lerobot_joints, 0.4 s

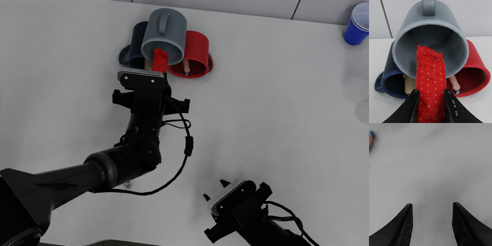R joints 41 100 -23 1 -31 -1, 242 -56 74, 52 55 -65, 72 -69 -1, 37. L joints -42 115 -60 -68 -39 43, 445 90 129, 88 0 -48, -1 -100 -1, 20. Camera 105 -9 874, 32 4 -95, 13 -99 0
{"right_j1.pos": 41.4, "right_j2.pos": 99.9, "right_j3.pos": -22.6, "right_j4.pos": 0.6, "right_j5.pos": -30.8, "right_j6.pos": -1.2, "right_grip.pos": 37, "left_j1.pos": -42.3, "left_j2.pos": 115.2, "left_j3.pos": -60.0, "left_j4.pos": -68.5, "left_j5.pos": -38.9, "left_j6.pos": 42.6, "left_grip.pos": 20}

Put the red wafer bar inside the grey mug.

{"right_j1.pos": 41.4, "right_j2.pos": 99.9, "right_j3.pos": -22.6, "right_j4.pos": 0.6, "right_j5.pos": -30.8, "right_j6.pos": -1.2, "right_grip.pos": 38, "left_j1.pos": -36.8, "left_j2.pos": 123.2, "left_j3.pos": -72.9, "left_j4.pos": -69.5, "left_j5.pos": -32.9, "left_j6.pos": 48.2, "left_grip.pos": 17}
